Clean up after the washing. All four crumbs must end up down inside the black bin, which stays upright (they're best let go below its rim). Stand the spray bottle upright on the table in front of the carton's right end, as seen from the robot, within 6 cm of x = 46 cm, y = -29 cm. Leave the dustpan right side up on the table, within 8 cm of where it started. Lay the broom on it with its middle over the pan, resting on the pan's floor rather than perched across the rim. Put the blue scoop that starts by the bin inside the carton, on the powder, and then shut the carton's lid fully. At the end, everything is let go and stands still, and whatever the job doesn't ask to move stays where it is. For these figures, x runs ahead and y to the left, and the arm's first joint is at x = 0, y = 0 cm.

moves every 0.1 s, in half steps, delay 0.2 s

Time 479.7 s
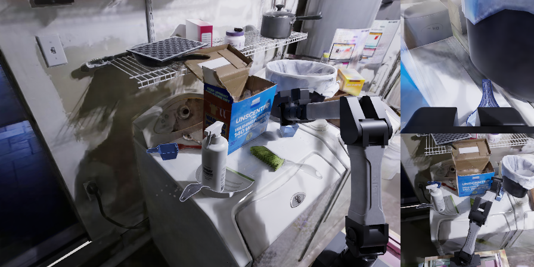C535 R596642475494553584599491513001

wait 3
R507470486
R514438474
R521404460500500500500
R523370446502502501500
R521332437512504505499
R519352452514504507500
R519350446515504511500
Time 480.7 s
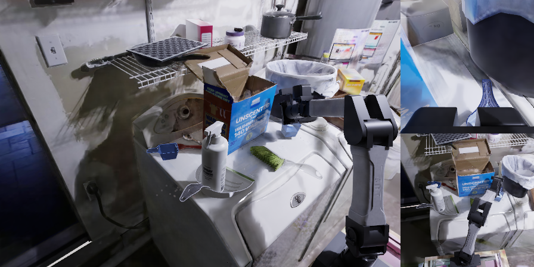C535 R597630469494554584599492512001

R513360439514506515500
R509356430513508517500
R495336433518508522500
R495368450517506516500
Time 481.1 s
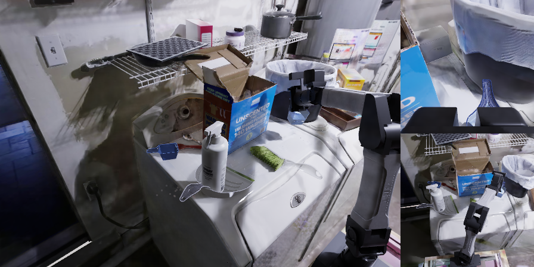C535 R598614464495548587599495509001

R487362456520508520500
R477362460522510521500
R463350462525512525500
R445334471533514524499
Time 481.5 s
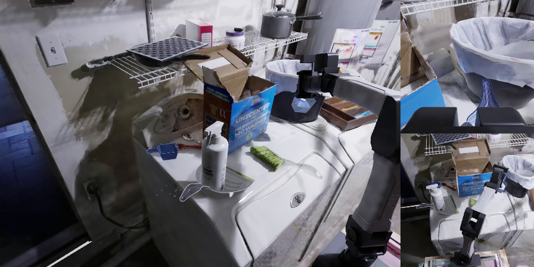C535 R596594460494538592600505505001

R464364472528512520500
R465366476530516519500
R464394489527518516500
R455404501530520513500
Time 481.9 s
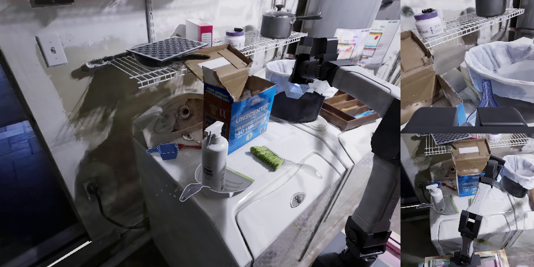C535 R585577460493525596599514503001

R441420513530518511500
R459448517523514509500
R464468530520516505500
R463474532521518503500
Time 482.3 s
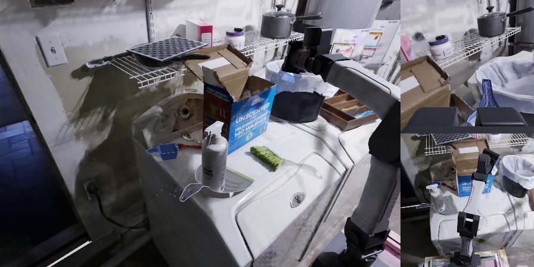C535 R574567461495514599598517502001

R450464540526518504500
R457460526524514504500
R457452526528514503500
R461448527529516501499
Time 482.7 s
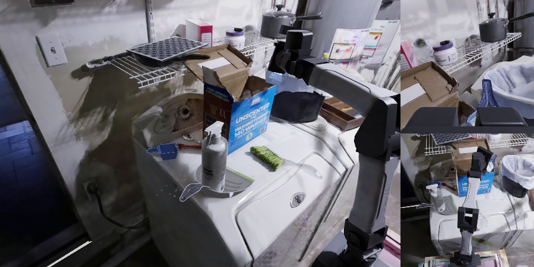C535 R564569467499508600598518499001

R451444535531518500500
R463454526525514500500
R458472523520514499500
R459482525516514500500
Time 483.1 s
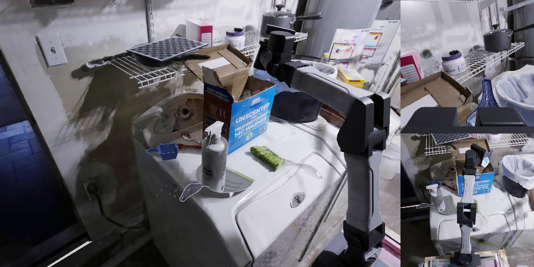C535 R554566472503497600598519497001

R454482530517516502500
R461516518502512501500
R479548506488510501500
R498556501482510501500
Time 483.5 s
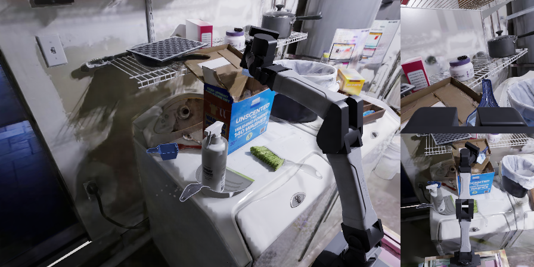C535 R544567477507492599598520495001

R508568500475508500500
R506582500469506502500
R506580498469506502500
R504590501469504502500
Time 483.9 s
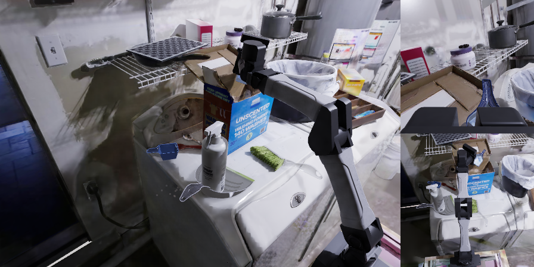C535 R541576477509501600598519491001

R505594503471504501499
R507580502475504500500
R505576503479504499499
R505570503482502501500
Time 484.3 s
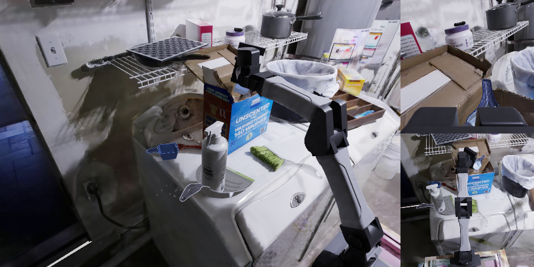C535 R540588478509513599597520488001

R505558503484502500500
R507550502485502500500
R504548501485502500500
R506542500487500499499
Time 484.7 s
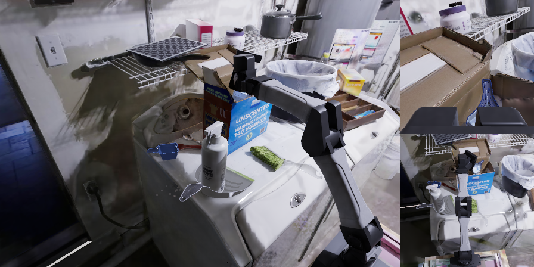C535 R539597478510520597597519486001

R506530500490500501500
R508522498492500500500
R506524498492500500499
R506528500492500500500
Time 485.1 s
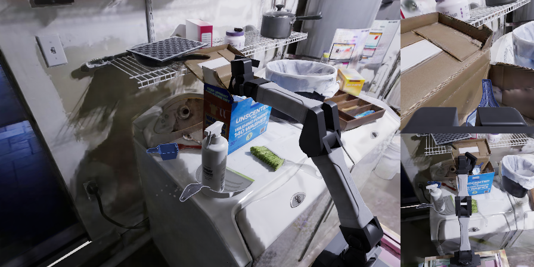C535 R539600478511523597597519485001

R506528500492500500499
R506528500491498498500
R508524498493498498499
R508520498493498498500
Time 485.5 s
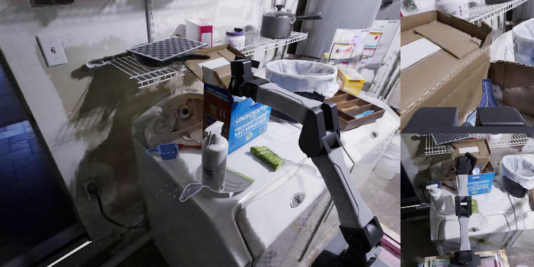C535 R539601478511524597597520484001

R510520497493500498500
R510520497493500498500
R510520497493500498500
R508516498493500498500
R508508500
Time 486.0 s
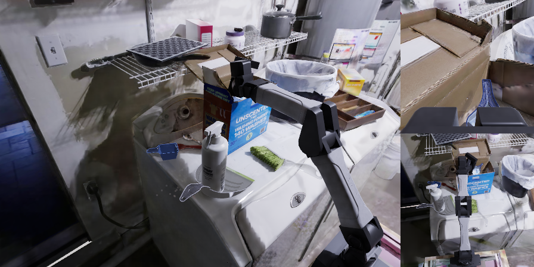C535 R539604478511526596597518484001

R504498501
R500494500
R498492501
R496492501
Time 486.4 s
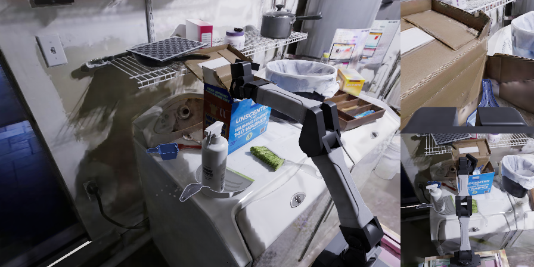C535 R540605478511528595597517483001

R496490501
R498490501
R498490501
R498490501
R498490501
R498492501
R498496501
hold
